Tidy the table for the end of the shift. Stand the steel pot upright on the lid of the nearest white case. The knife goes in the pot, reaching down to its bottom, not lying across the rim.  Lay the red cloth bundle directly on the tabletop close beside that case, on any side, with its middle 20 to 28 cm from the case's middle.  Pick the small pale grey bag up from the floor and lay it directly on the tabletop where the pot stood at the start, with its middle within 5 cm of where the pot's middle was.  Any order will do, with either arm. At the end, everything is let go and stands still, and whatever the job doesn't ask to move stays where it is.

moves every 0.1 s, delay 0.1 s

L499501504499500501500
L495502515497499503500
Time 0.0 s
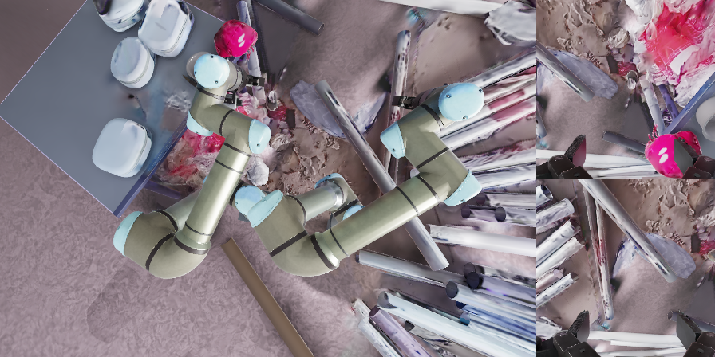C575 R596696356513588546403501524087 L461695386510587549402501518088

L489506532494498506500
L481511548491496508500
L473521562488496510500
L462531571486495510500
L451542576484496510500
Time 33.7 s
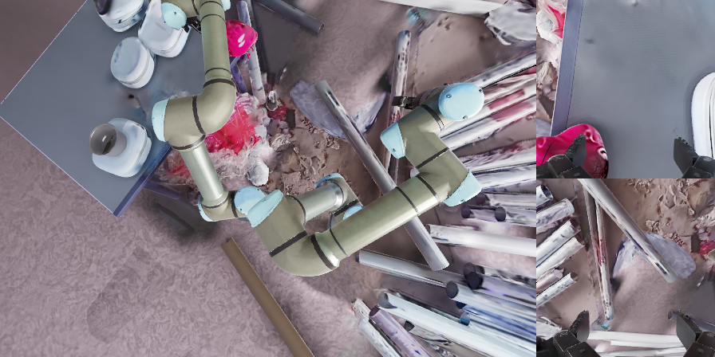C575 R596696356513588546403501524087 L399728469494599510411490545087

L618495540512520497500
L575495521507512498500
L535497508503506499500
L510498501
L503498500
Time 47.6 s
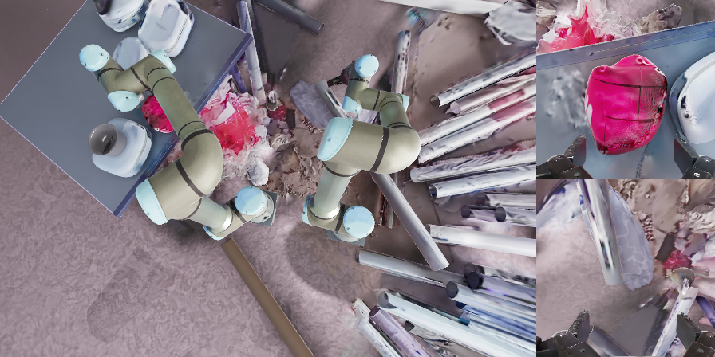C575 R554776434486589543405500468087 L346727392488598513427500432087

R422580506499489500500
R421579494499489500500
R412588482499488500500
R420579482499489500500
R425577470499490500500
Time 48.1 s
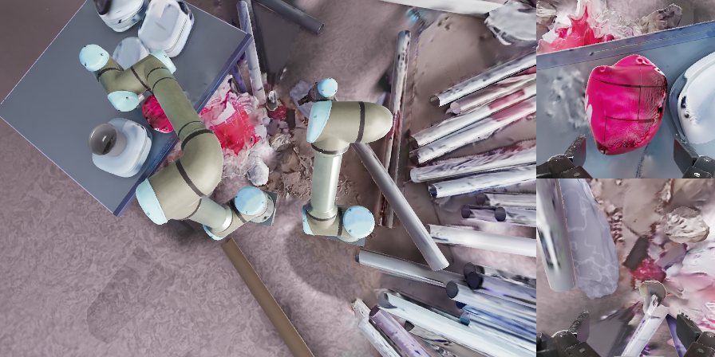C575 R516814433478590538413500451087 L346727392488598513427500432087

R421582456500488499500
R428574459499489500500
R437570450499490500500
R438572439499490500500
R443565443500490499500
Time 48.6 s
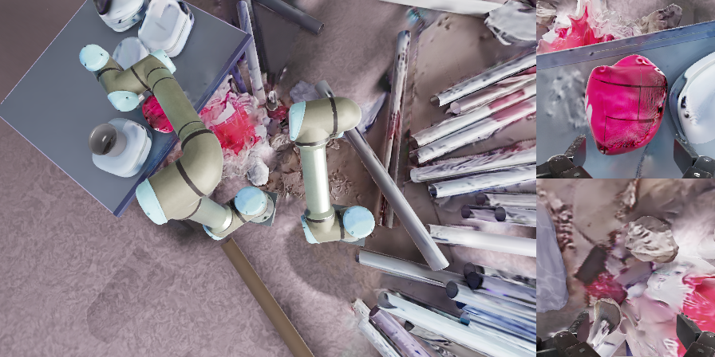C575 R486846415473590534422500438087 L346727392488598513427500432087

R453559439500491499500
R456559431500490500500
R446578403499487500500
R460568407499488500500
R471559412499490499500
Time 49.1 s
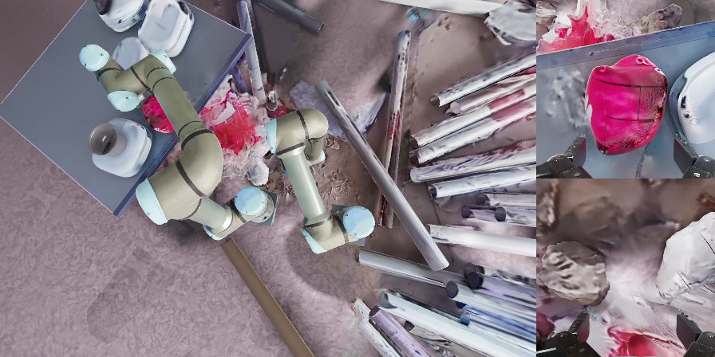C575 R462876382468590529434500425087 L346727392488598513427500432087

R480549420499491499500
R487539431500493499500
R493530444500494500500
R497522459500496500500
R499513474
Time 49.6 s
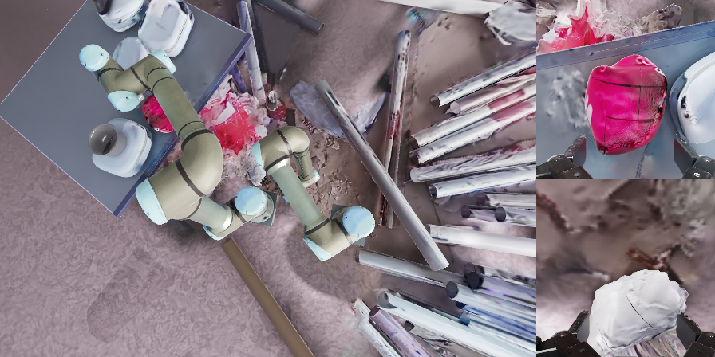C575 R455895350465591524443500418087 L346727392488598513427500432087

R500506488
R501502496
R501501499
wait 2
R498505501
R495511503500499500500
R493515505
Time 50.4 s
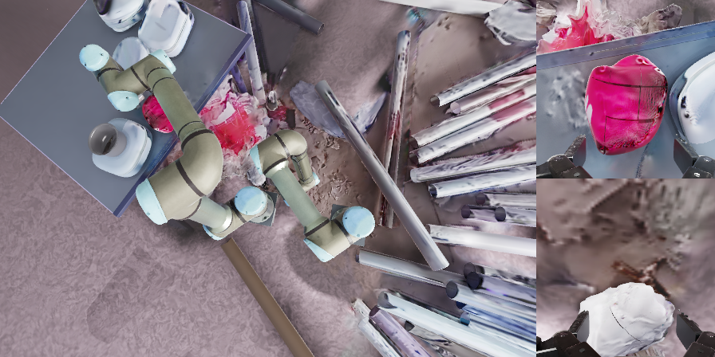C575 R454898346465591524445500417087 L346727392488598513427500432087

R493515505
R493514504499499500500
R493514504
R493514503
R494515503
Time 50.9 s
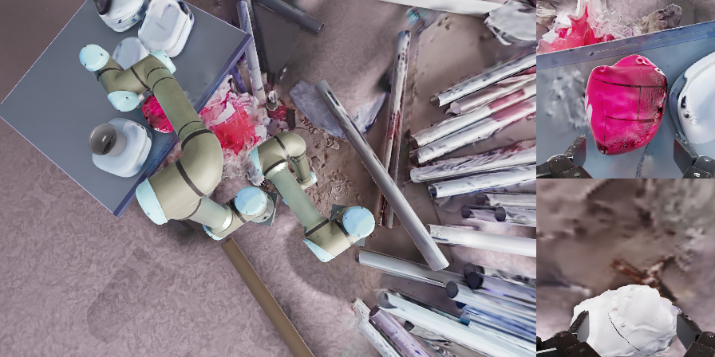C575 R451905348465591522446500416087 L346727392488598513427500432087

R494515503
R494516504
R494515504
R494515503
R495514502
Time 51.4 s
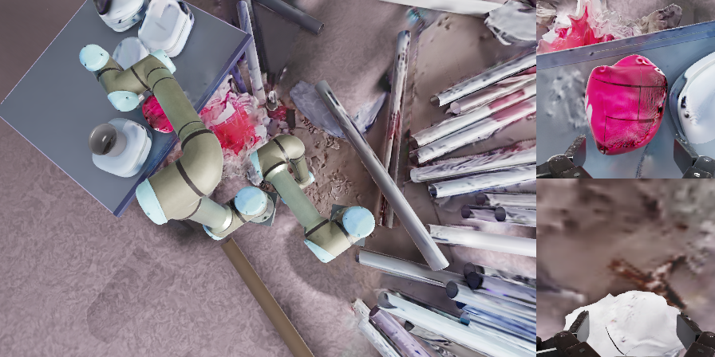C575 R448911350464591522446500416087 L346727392488598513427500432087

R497509501500499500487
R499504500500499500487
R500500500500499500487
hold
hold
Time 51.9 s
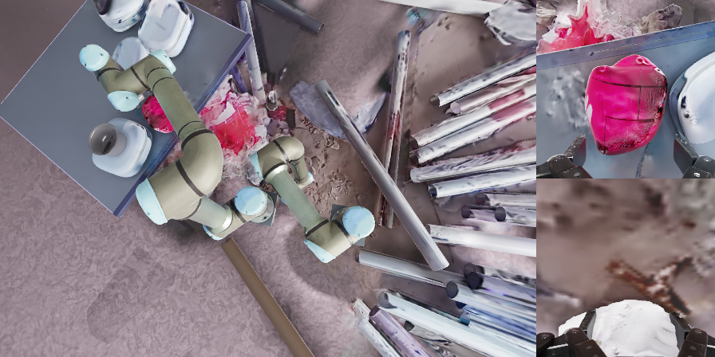C575 R447914350464591522447500415075 L346727392488598513427500432087

hold
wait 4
R500498500500500500482
R500497499500500500482
R501496499500500500465
R500497500501500500466
